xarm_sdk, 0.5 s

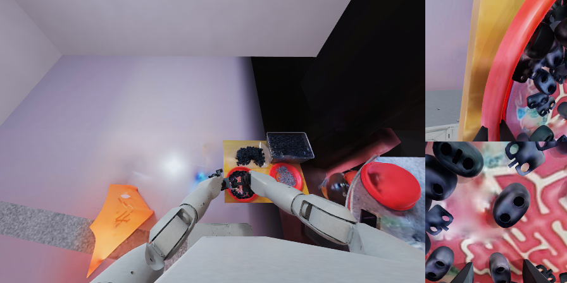R 404 -169 19, -3 1 -100, 100 3 -3, 35. L 411 -35 28, 6 -37 -93, 17 -91 38, 7. Base. Camera 161 59 1106, 49 0 -87, 0 -100 0
right.set_servo_cartesian([404.0, -168.6, 18.7, -178.5, -0.3, 91.9])
right.set_gripper_position(328)
left.set_servo_cartesian([410.5, -34.6, 28.5, 157.7, 0.4, 10.5])
left.set_gripper_position(69)
base.move(0.0, 0.0, 0.0)

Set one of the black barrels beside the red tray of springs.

right.set_servo_cartesian([407.5, -166.8, 17.6, -179.0, -0.3, 88.2])
right.set_gripper_position(58)
left.set_gripper_position(26)
